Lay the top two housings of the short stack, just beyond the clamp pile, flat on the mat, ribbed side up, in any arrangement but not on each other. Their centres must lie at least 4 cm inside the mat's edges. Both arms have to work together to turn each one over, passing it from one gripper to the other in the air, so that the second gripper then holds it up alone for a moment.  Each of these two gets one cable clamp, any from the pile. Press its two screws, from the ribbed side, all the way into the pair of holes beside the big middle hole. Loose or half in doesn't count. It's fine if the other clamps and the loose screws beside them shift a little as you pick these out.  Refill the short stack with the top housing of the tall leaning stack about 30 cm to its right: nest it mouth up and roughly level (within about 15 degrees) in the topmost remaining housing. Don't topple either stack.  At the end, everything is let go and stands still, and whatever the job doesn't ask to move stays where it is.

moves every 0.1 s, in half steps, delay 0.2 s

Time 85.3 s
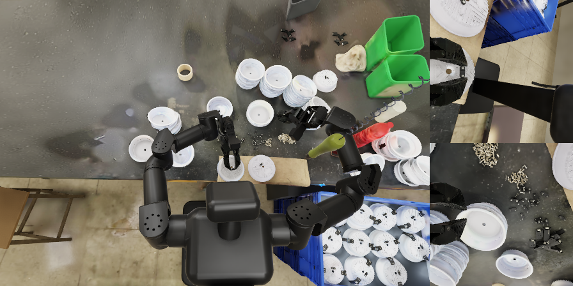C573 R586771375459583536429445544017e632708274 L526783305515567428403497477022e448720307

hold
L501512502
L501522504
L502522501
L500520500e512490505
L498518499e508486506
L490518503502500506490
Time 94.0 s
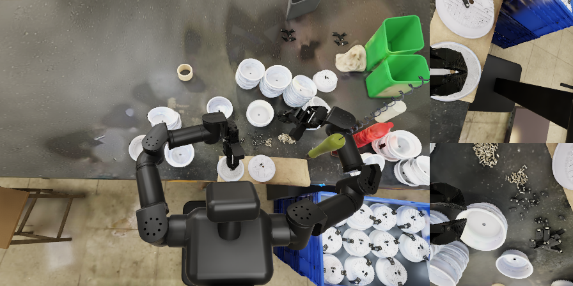C573 R586771375459583536429445544017e632708274 L526781306510584446403497476000e442709310

L506474575e541492507
L504468584e548492508
L502466582e550492507
L501468570e547490504
L498474554e538492502
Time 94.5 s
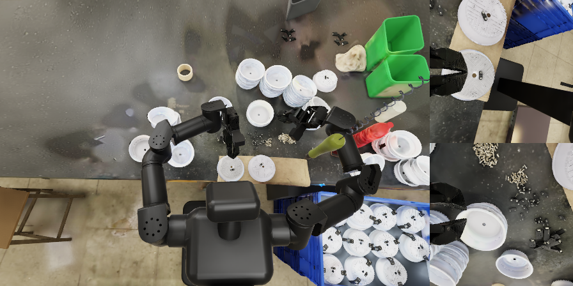C573 R586771375459583536429445544017e632708274 L525774323509584446403496477000e450708311

L499484535e525494501
L502492514e511498501
L501498504
hold
hold
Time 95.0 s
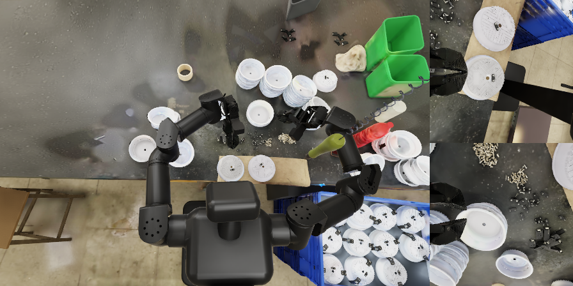C573 R586771375459583536429445544017e632708274 L525771330510584446403497476000e456707312

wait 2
L502500499500500500533
L500500500500500500533
L500500500500500500527
L500500500500500500510
hold
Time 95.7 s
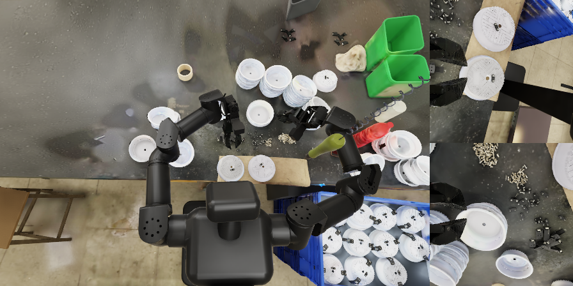C573 R586771375459583536429445544017e632708274 L525771330510584446403497476026e456707312

hold
hold
hold
hold
hold
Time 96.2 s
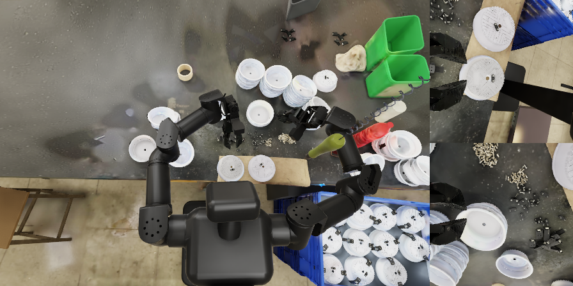C573 R586771375459583536429445544017e632708274 L525771330510584446403497476032e456707312

hold
hold
hold
hold
hold
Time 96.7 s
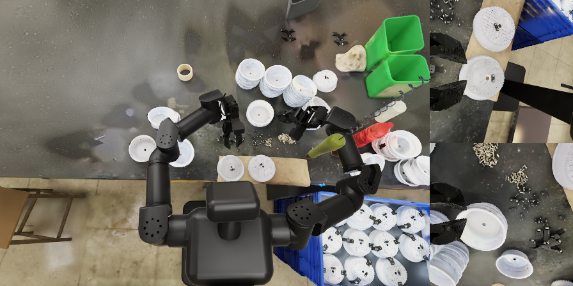C573 R586771375459583536429445544017e632708274 L525771330510584446403497476032e456707312

hold
hold
hold
hold
hold
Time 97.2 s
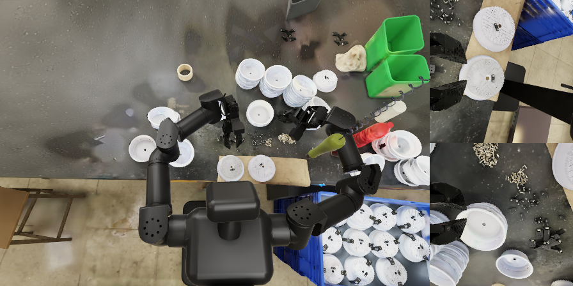C573 R586771375459583536429445544017e632708274 L525771330510584446403497476032e456707312

done
